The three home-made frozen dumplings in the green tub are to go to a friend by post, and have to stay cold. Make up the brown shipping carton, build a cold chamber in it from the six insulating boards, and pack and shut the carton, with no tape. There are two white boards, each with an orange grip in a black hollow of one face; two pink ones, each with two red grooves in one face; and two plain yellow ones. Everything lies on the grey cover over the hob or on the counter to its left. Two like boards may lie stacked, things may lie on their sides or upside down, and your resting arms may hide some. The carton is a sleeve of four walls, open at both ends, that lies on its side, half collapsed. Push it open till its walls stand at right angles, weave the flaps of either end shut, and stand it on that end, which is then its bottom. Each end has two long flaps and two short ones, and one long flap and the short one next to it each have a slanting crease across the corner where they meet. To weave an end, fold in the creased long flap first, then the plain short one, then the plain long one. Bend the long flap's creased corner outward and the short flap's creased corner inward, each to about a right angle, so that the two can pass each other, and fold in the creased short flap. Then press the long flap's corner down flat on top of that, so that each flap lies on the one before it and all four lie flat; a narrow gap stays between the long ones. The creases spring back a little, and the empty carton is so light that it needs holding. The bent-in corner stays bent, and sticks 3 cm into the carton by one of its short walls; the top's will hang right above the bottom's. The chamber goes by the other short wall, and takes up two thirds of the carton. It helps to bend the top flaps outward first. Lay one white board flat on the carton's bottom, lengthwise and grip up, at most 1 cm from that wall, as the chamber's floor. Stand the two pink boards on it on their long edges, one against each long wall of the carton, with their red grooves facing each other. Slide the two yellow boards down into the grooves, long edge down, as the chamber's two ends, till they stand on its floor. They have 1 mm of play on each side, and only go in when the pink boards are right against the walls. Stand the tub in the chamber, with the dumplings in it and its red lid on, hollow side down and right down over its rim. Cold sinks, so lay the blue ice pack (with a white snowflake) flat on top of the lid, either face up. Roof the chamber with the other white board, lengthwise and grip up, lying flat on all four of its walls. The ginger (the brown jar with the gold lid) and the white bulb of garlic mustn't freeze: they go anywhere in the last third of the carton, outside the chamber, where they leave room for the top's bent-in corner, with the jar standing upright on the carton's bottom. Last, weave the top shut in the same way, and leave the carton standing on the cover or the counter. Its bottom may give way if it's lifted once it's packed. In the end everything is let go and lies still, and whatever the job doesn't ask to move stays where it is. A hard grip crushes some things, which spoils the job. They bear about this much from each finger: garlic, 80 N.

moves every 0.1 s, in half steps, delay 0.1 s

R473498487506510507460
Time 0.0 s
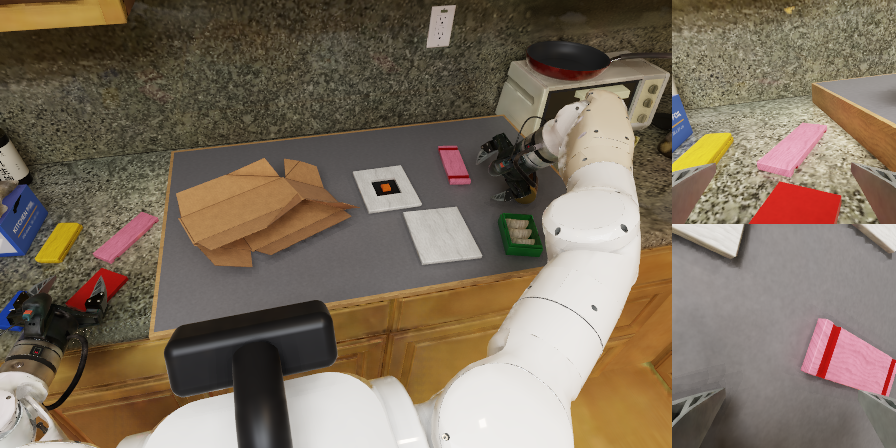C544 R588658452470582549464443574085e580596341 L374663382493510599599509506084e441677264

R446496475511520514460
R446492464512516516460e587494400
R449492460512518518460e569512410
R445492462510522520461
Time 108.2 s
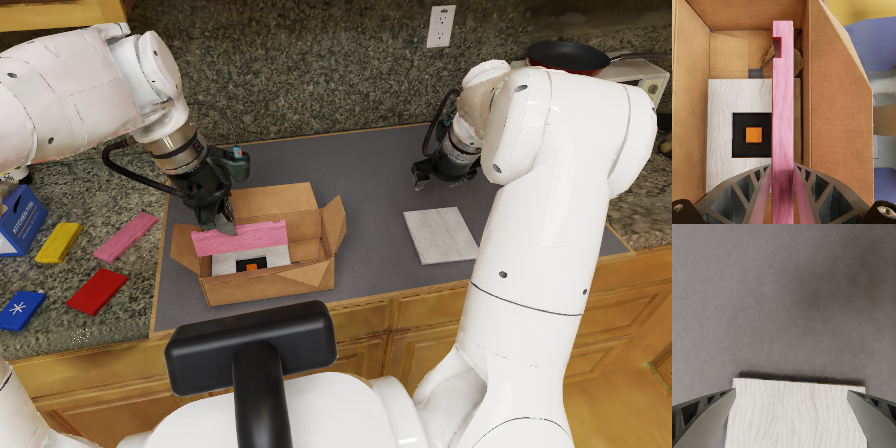C544 R552649433490590542598501521072e548551332 L456629378525597506520501402012e425543297

R504502501 L502502500
Le490504502
Le490504502
hold
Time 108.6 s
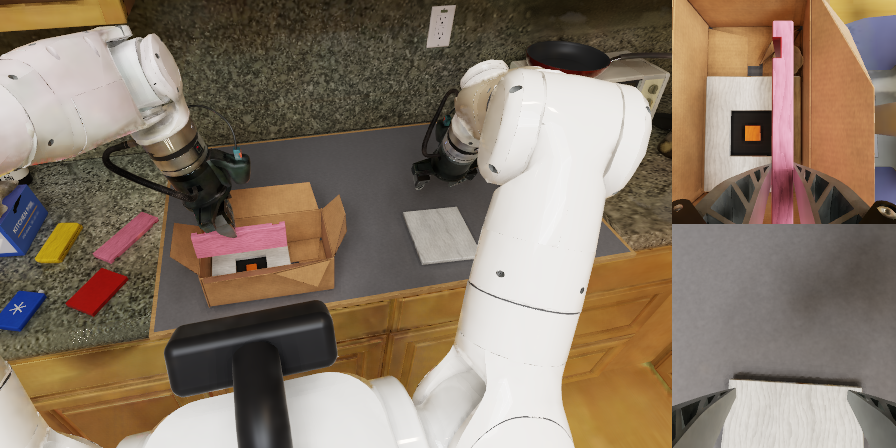C544 R552649433491590542598500521072e547551332 L455630378524597506520501402012e424543297

hold
hold
hold
hold
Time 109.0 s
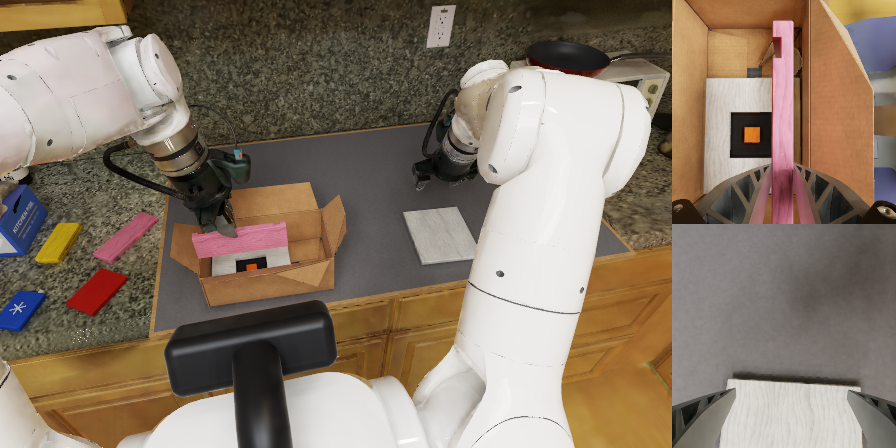C544 R553650433491590542598500520072e547551332 L456630378525597506520501402012e424543298

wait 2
L500506500
L500512498
L499516496
L499512496498502498490
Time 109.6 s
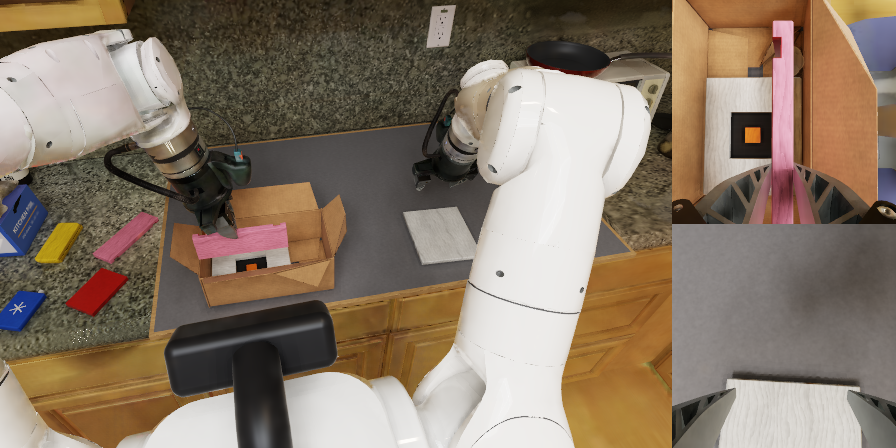C544 R553650433491590542598500520072e547551332 L456631378524597506520501402012e423543298

L500512498
L500514498
L500514498
L500516498
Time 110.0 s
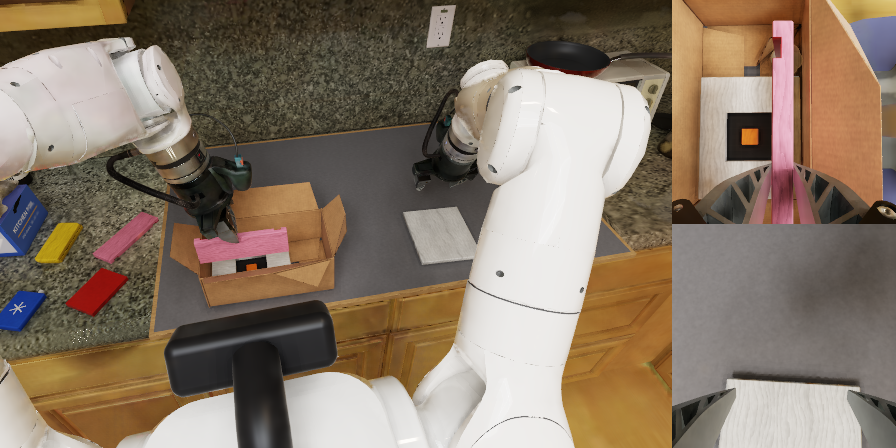C544 R553650433491590542598500520072e547551332 L456633378525597505519500402012e423544299

L500516498
L500516498
L500516498
L500518498
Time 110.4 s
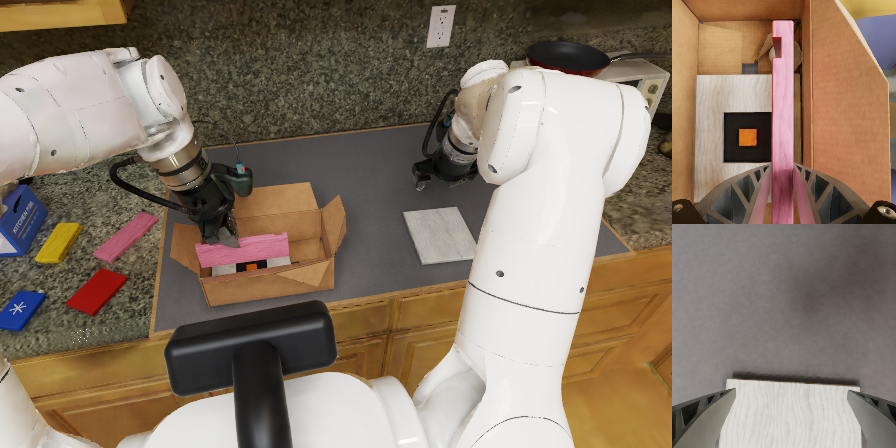C544 R553650433491590542598500520072e547551332 L456636378525597505519500402012e422544299

L500518498
L500512498
L500510498e488504502
L498514498e486504503
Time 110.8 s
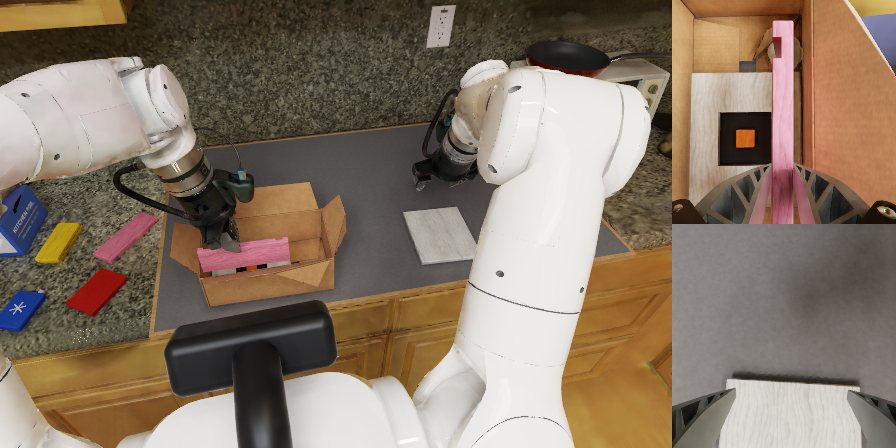C544 R553650433491590542598500520072e547551332 L456639378525597505519500402012e422545300

L502516498
L502516498
L502516498
L502516498
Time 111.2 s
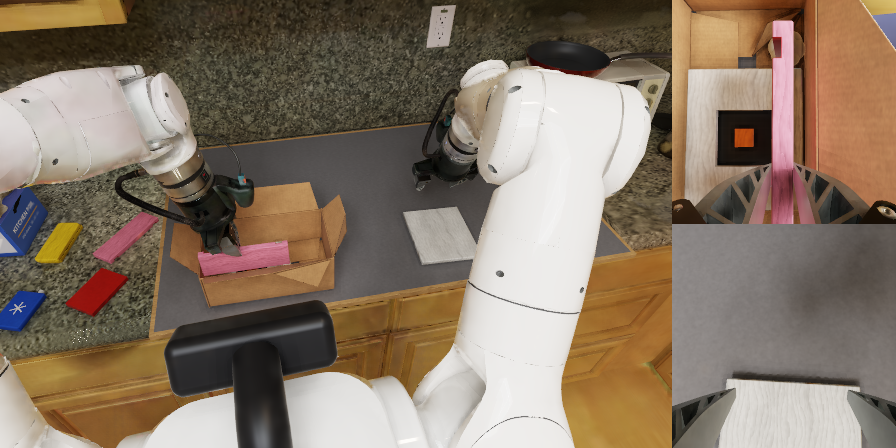C544 R553650433491590542598500520072e547551332 L455642378525597505519500402012e420545301

L500516498
L500516498
L500516498
L500512498
